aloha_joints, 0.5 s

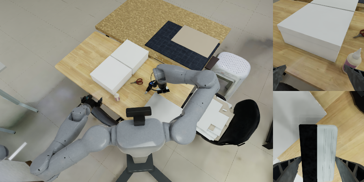R joints 19 -50 -42 -98 25 41 59, 407 -213 142, 2 -18 -98, 99 15 0, 48. L joints 161 -28 -131 -132 -64 18 5, 358 297 178, 78 -23 -58, -28 -96 1, 83. Camera -182 18 1267, 47 -2 -89, -7 -100 -2
[2.810, -0.490, -2.281, -2.300, -1.120, 0.313, 0.092, 1.00, 0.332, -0.877, -0.728, -1.711, 0.445, 0.707, 1.032, 0.58]

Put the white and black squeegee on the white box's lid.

[2.810, -0.490, -2.281, -2.300, -1.120, 0.313, 0.092, 1.00, 0.286, -0.839, -0.679, -2.040, 0.478, 0.951, 0.884, 0.05]
